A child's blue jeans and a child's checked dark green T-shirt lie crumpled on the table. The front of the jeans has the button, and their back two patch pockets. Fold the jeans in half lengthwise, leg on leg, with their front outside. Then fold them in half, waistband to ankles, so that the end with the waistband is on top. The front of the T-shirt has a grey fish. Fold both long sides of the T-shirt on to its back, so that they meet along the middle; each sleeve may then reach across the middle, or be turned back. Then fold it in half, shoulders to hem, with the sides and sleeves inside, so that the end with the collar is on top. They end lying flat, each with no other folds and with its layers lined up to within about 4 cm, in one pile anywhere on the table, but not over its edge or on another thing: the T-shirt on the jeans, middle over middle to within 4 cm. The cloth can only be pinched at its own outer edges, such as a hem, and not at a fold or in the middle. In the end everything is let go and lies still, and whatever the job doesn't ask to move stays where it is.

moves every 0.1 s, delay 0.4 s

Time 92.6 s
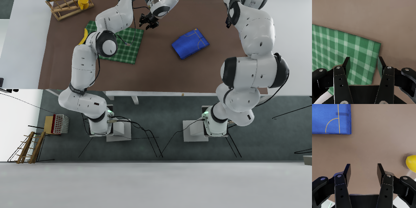C576 R617730440500600500585500553051e590648324 L477768466445583503583555498051e429693383

L418504511505448481500
L422507509507447483500
L426505508510447485500
L427502508512446487500
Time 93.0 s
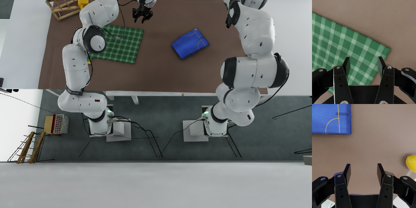C576 R617730440500600500585500553051e590648324 L465759470464593493590536525051e416685382

L430500508513448490500
L432500508513451493500
L450508505510462495500
L468517503508472497500
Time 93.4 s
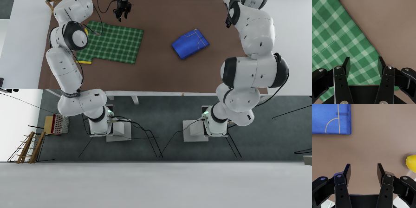C576 R617730440500600500585500553051e590648324 L438762477487598487567518572051e395678378

L491526501505484497500
L505532501503491497500
L512532501502496497500
L513531503501499498500
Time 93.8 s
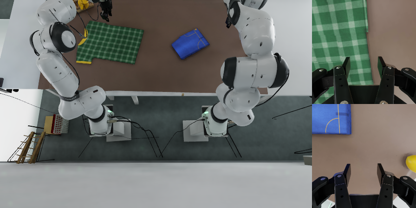C576 R617730440500600500585500553051e590648324 L414765480498600496527504596051e385671370

L513524507
L513519509
L513515512
L512514512
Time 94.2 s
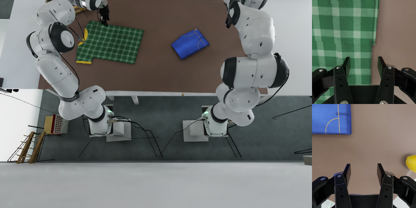C576 R617730440500600500585500553051e590648324 L410775479498600499516501599051e383670369

L511514512
L511514512
L511510512
L511506512
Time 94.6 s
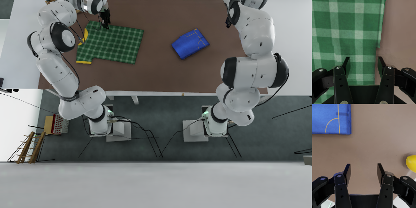C576 R617730440500600500585500553051e590648324 L411781478499600498515502599051e383672370

L511505512
L511505512
L511505512
L511505512
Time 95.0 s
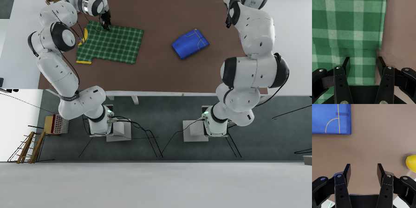C576 R617730440500600500585500553051e590648324 L411783477500600498515502599051e383672371

L510505512
L510505512
L510505512
L510505512
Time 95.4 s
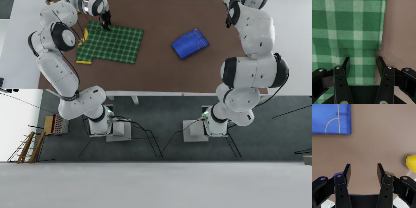C576 R617730440500600500585500553051e590648324 L411783478499600498516502599051e383672371

L510503512502500498460
L510502512502500498460
L510502513502500498460
L512503511502500498468e501507507
L511504510501500498485
L510503508501500498488
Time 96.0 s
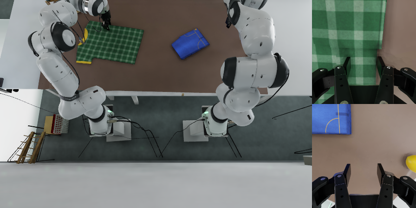C576 R617730440500600500585500553051e590648324 L411783477498600498516502599040e383672371

L510503508501500498488
L509503508501501498488
L509503507
L509503507
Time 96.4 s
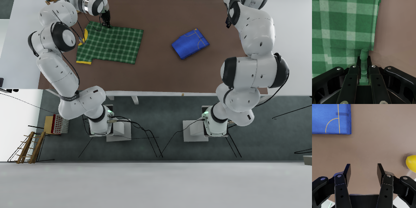C576 R617730440500600500585500553051e590648324 L411782478499600499515501599012e383672371

L508503506
L507503505
L505503504
L504503503
L502503502
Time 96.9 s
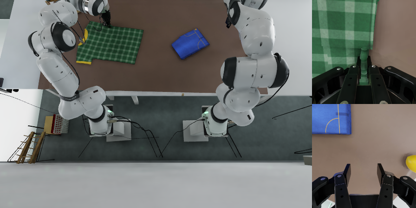C576 R617730440500600500585500553051e590648324 L412782479499600500516500599012e383672371

L502503501
L502503501
L502497502503500499490
L502490504506500498490
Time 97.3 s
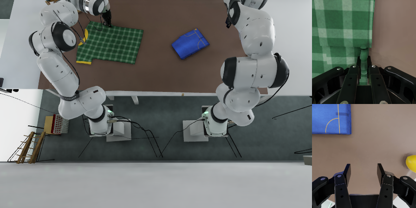C576 R617730440500600500585500553051e590648324 L413782480500600500516500599012e383673372

L501476502512500498490
L499463497517500498490
L493449484520499498490
L488440471521499499490
L484442454520498500490
L481448443519499502490
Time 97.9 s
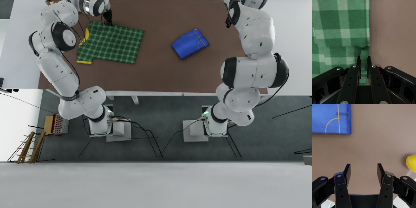C576 R617730440500600500585500553051e590648324 L416781484503600508516492598012e383672370

L478464434517499504490
L476482442511498507490
L474494444509498509490
L476498454507497509490
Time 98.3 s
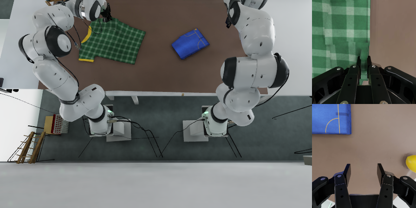C576 R617730440500600500585500553051e590648324 L418766483512594531514468594012e385661358

L478504452507498507490
L478511447507498507490
L480520446505499506490
L481525447503499506490
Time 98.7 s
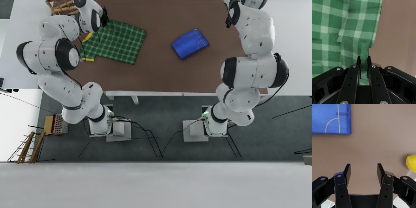C576 R617730440500600500585500553051e590648324 L416758471514589543512455589012e398651340

L484522457501499506490
L486518466500499505490
L488509477500499504490
L490503484501500503490
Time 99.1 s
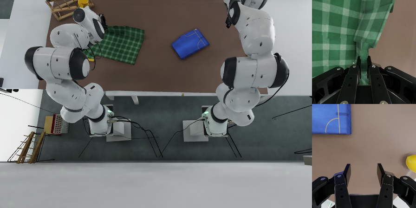C576 R617730440500600500585500553051e590648324 L413763459512586549512450586012e409649332

L492499488
L493499488
L494499489
L493499489
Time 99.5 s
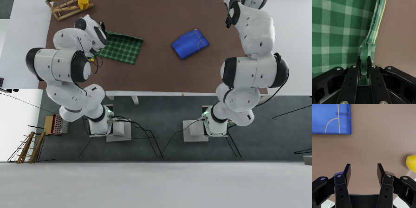C576 R617730440500600500585500553051e590648324 L411769452510587549513450586012e410649330

L494498490
L495498491
L497498494
L499498497
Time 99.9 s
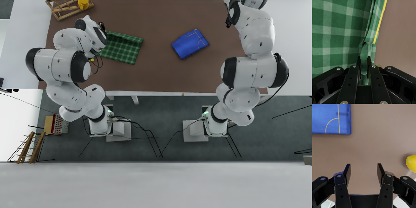C576 R617730440500600500585500553051e590648324 L410769452510586549513450585012e410649330

hold
hold
L502501501
L502501501
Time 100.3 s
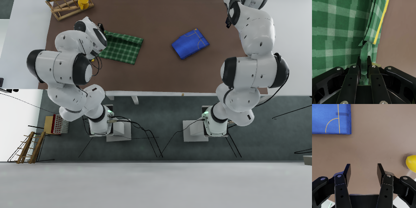C576 R617730440500600500585500553051e590648324 L408769449508586550514450585012e412649328

L502501501
L502501501
L501500502
L501500502
L501500502
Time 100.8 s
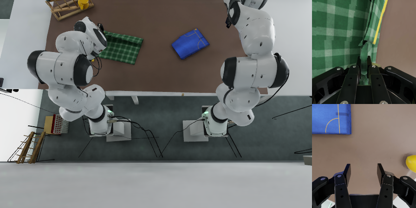C576 R617730440500600500585500553051e590648324 L408769449507586550514450585012e412649327

L501499503
L501499503
L501500502
hold
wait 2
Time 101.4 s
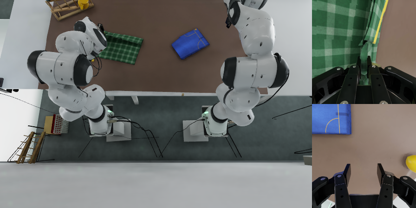C576 R617730440500600500585500553051e590648324 L408769449508586550514450585012e412649327

L500500500499500500539
L500499500499500500539
L499496499498500500539
L498492498497499501526
L496477493491499502512
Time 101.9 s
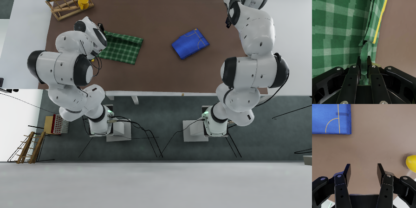C576 R617730440500600500585500553051e590648324 L409768449508586550514450585012e412649327

L493462487486499504500
L485463460478500507500
L478471435474501510500
L472487414472502511500
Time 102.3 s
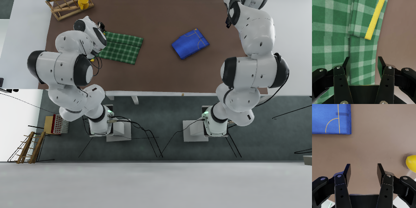C576 R617730440500600500585500553051e590648324 L410768449510587547514452586051e413649326

L469500406473502512500
L470515418478501511500
L474526433482500510500
L481537455489500509500
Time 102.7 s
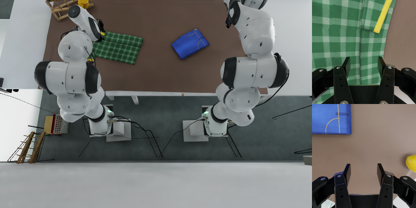C576 R617730440500600500585500553051e590648324 L410760440511596527518472594051e421650317

L485543470493500507500
L489545483496500506500
L491547491498500506500
L492541496498500505500
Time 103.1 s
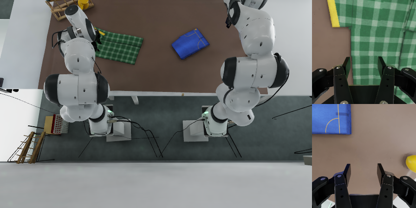C576 R617730440500600500585500553051e590648324 L404762419506600505521494598051e429652308

L493534498498499504500
L492527499499499503500
L491523500499499504500
L491522499499500504500
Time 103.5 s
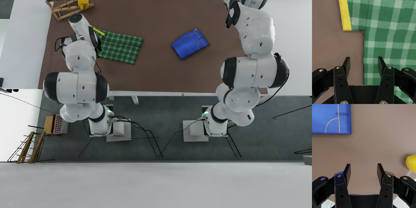C576 R617730440500600500585500553051e590648324 L402772413503600501522498598051e428652310

L492522498499500504500
L492518498500500504500
L492514498500500504500
L492510498500500504500
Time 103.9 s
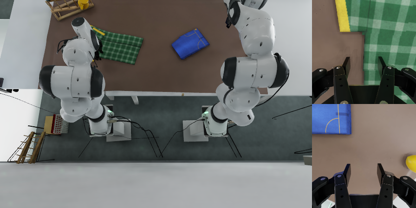C576 R617730440500600500585500553051e590648324 L403779413504600500521499598051e424651315

L492508498500500504500
L492507499500500505500
L492507499500500505500
L494506498499500503500
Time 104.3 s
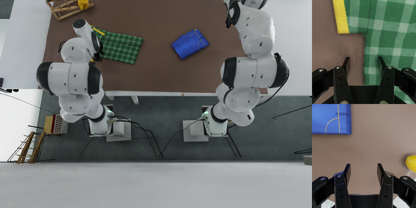C576 R617730440500600500585500553051e590648324 L403782413504600500521499598051e422650317

L496504499
L498502500
L498502499
L498502499
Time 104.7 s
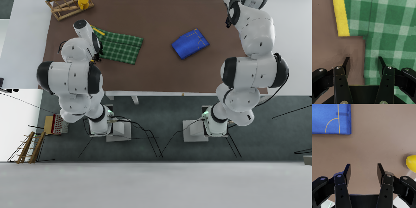C576 R617730440500600500585500553051e590648324 L401783413501600500522499598051e422650318

L498502499
L498502499500499500460
L498501499500499500460
L498502498499499500460
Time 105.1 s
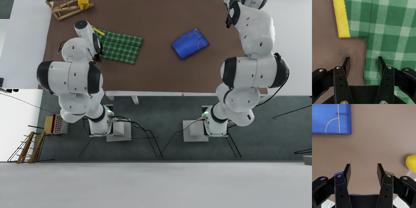C576 R617730440500600500585500553051e590648324 L401783413500600500522500598051e422650318

L499504494498500499469
L500503494498500499479
L500503495499500499483
L499503495499499499484
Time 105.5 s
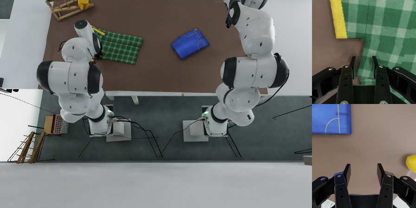C576 R617730440500600500585500553051e590648324 L401783414500600502522498598026e422650318

L499503495499499499485
L499503495
L499503495
L499503495
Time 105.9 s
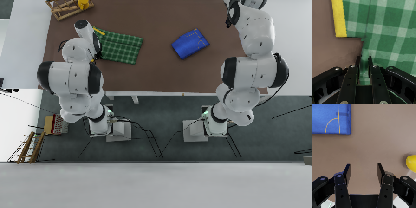C576 R617730440500600500585500553051e590648324 L401783414499600501522499598015e422650318

L499503495
L499503495499499499486
L499503495499499499487
L499503495499500499487
L499496494494500500490
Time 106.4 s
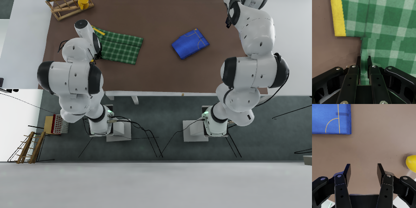C576 R617730440500600500585500553051e590648324 L401783414499600501522499598013e422650318

L499488493489500501490
L499473494479500503490
L501458499473500504490
L505445514470499504490
L509439526469499504490
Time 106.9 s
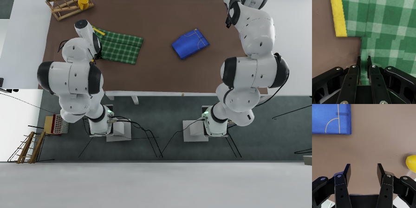C576 R617730440500600500585500553051e590648324 L400783413499600499522501598012e422650318

L513447537471499502490
L513463537479498498490
L515471543478497496490
L514482548476497497490
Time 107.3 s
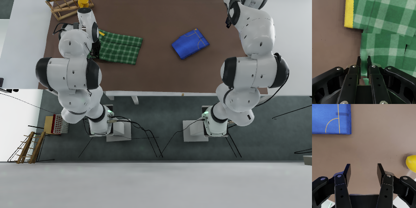C576 R617730440500600500585500553051e590648324 L399773410490596473520528594012e418650324

L517486555474498499490
L521503562479498499490
L521518562485498498490
L517528554490498498490
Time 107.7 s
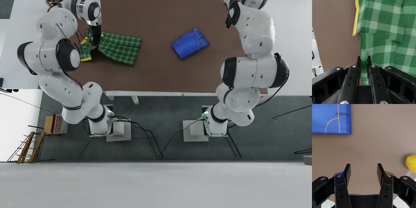C576 R617730440500600500585500553051e590648324 L400761418485587452517550585012e396653343

L512527545494499498490
L507517535497499499490
L504509527
L502498517
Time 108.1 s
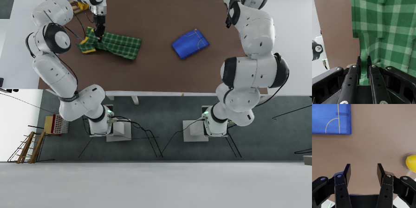C576 R617730440500600500585500553051e590648324 L405764434485576437516564575012e381672370

L501493513
L501492509
L501493507
L501493506
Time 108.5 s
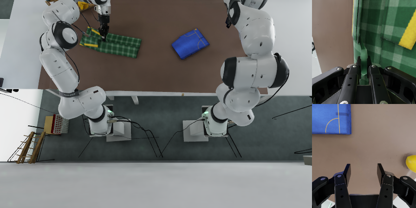C576 R617730440500600500585500553051e590648324 L407774442486574434515567572012e381686382

L501493506
L501493505
L500494503
L500495501
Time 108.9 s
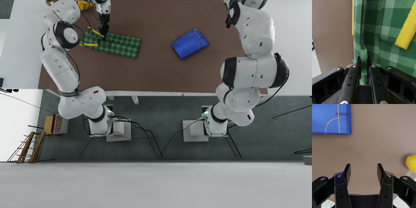C576 R617730440500600500585500553051e590648324 L407774443486574434515567573012e382687383

L499496500
L498497499
L498498499
L499499498
